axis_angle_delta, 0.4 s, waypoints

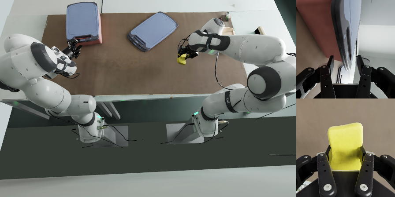R 375 -254 102, 6 36 -93, -14 -92 -37, 51. L 514 472 115, 89 -39 -24, 22 -9 97, 50. Camera -289 23 1041, 36 -2 -93, -4 -100 1

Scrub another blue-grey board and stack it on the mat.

right position: 0.0 -0.1 0.0; rotation: 0.23 0.66 -0.72 0.6; gripper: 1.1
left position: 4.2 -0.8 -1.0; rotation: 0.10 0.03 0.99 4.0; gripper: 5.0
